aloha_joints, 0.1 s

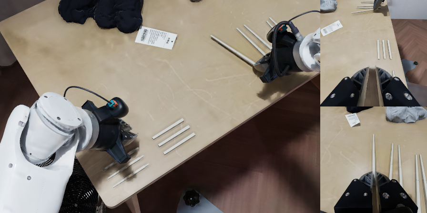R joints -81 -6 46 -76 69 14 23, 396 -519 21, 54 16 -82, 27 -96 -1, 6. L joints 56 -87 -44 -78 25 41 -69, 402 -150 55, 1 -57 -82, -100 -2 0, 18. Camera 91 -28 820, 38 -25 -89, -54 -84 0
[0.985, -1.520, -0.773, -1.356, 0.435, 0.724, -1.198, 0.20, -1.422, -0.112, 0.804, -1.318, 1.205, 0.251, 0.405, 0.06]

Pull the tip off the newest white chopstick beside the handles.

[0.985, -1.520, -0.773, -1.356, 0.435, 0.724, -1.198, 0.20, -1.394, -0.092, 0.809, -1.372, 1.079, 0.225, 0.517, 0.00]
